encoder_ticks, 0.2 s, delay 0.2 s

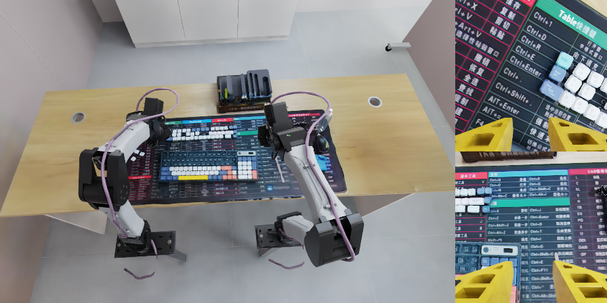R joints 11 68 61 -47 7 9, 309 -209 205, 59 -1 -81, -1 -100 1, 30. L joints -10 103 70 -37 -9 -38, 399 207 79, 37 10 -92, 48 -87 10, 25. Camera -123 -48 936, 45 -1 -89, -6 -100 -1
2176,2827,2746,1509,2132,2152,30,1939,3215,2848,1626,1947,1612,25

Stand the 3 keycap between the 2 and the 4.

2176,2827,2746,1509,2132,2152,30,2019,3127,2729,1717,1883,1550,26
